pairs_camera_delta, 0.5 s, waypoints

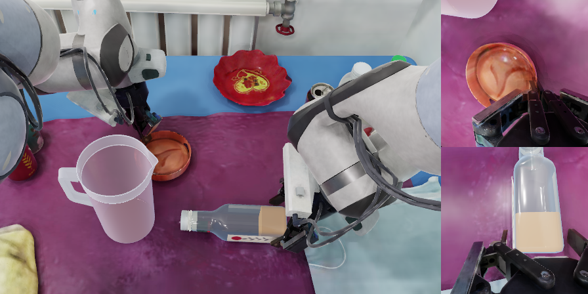R 104 152 905, -56 48 68, 3 -81 59, 88. L -166 -23 1008, 14 69 71, -76 -39 53, 5. Camera 849, 4 -58 -81

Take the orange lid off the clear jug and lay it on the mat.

R: position x=+0 y=+0 z=+0 rotation rx=+0.0 ry=+0.1 rz=+0.0 | L: position x=+2 y=+0 z=+6 rotation rx=+0.2 ry=+0.4 rz=+0.3 grip=-5
